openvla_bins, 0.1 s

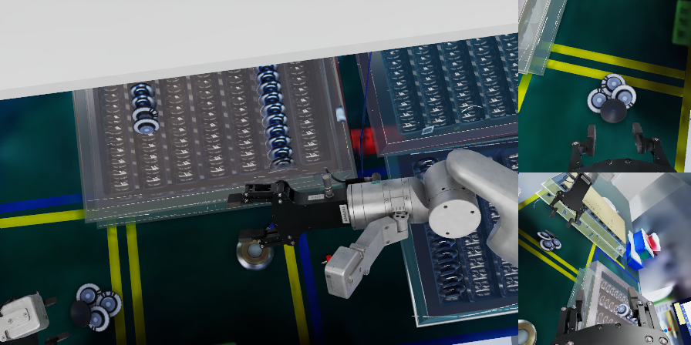R -17 59 835, -97 12 22, -23 -80 -56, 53. L -302 216 936, 52 -4 85, 40 90 -20, 46. Camera 1021, 0 -22 -98

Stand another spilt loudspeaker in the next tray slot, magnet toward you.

128 128 128 128 128 128 191 129 128 129 128 128 129 169
